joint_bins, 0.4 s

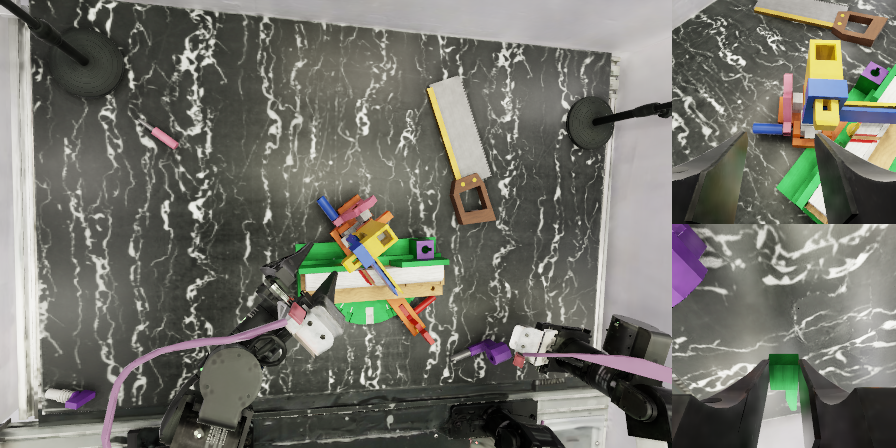R joints -12 74 48 -60 -10 -90, 211 -354 71, 12 14 -98, 97 -21 9, 22. L joints -18 78 47 13 28 11, 369 106 199, 65 -71 -26, -74 -67 -4, 50. Camera 458 179 723, -6 -18 -98, 2 -98 18

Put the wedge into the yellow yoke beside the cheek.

146 129 140 148 133 155 0 135 136 144 101 130 138 144
